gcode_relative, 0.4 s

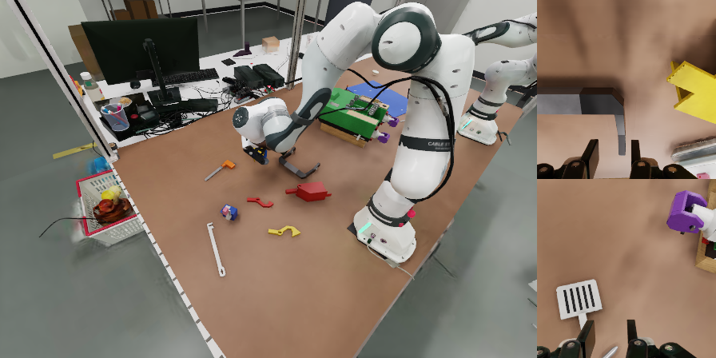R 270 -258 112, -14 49 -86, 84 53 16, 32. L 482 568 74, 5 -65 -76, 100 8 0, 32. Camera -50 1170 752, 47 -48 -74, -66 -75 7

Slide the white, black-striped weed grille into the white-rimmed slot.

T1 G91 G1 X3.0 Y-24.9 Z-12.0 A-2.0 B5.1 C6.4 S32.1
T2 G91 G1 X0.0 Y0.0 Z0.0 A0.0 B0.0 C0.0 S32.1
